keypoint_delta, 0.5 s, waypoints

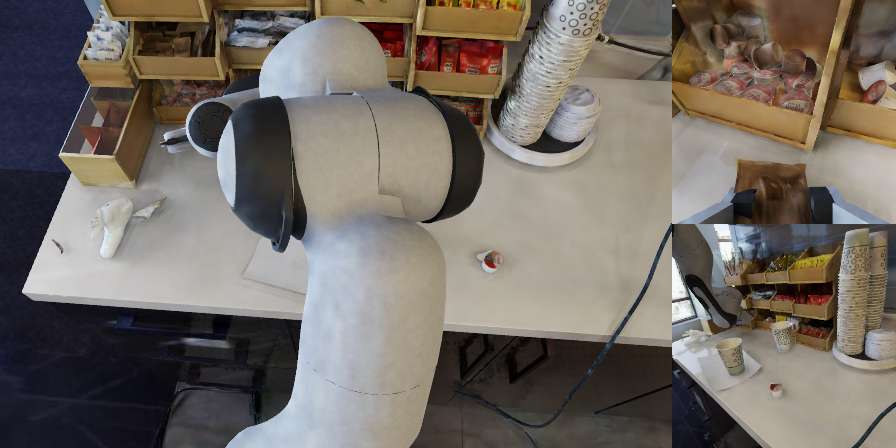R -221 746 630, -18 77 62, 96 -1 29, 28. Camera 804, 0 87 49, 100 0 0

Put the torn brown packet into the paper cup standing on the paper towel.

R636393414521542423497542429
